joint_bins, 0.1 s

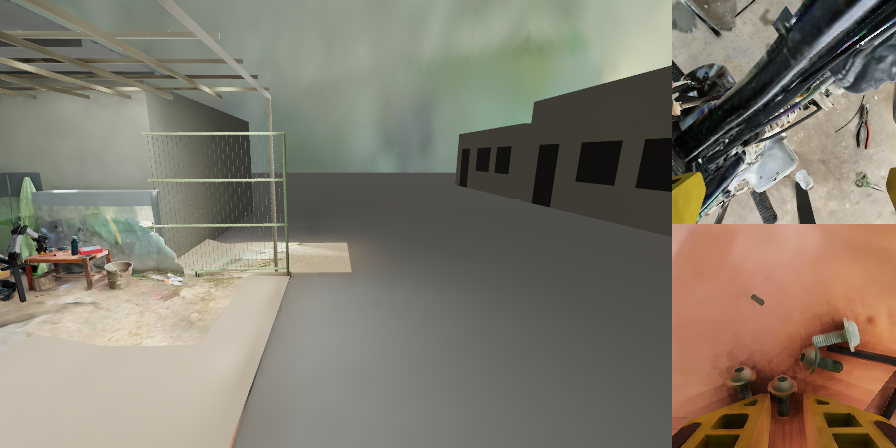R joints -53 116 72 -28 -10 -27, 282 -633 13, 33 -14 -93, -41 -91 0, 17. L joints 14 78 97 -84 6 10, 273 359 305, 43 0 -90, 3 -100 1, 94. Camera -4521 732 1173, 48 -85 -22, -87 -49 0

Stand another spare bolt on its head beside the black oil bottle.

128 125 128 129 128 128 45 128 128 128 128 128 128 255
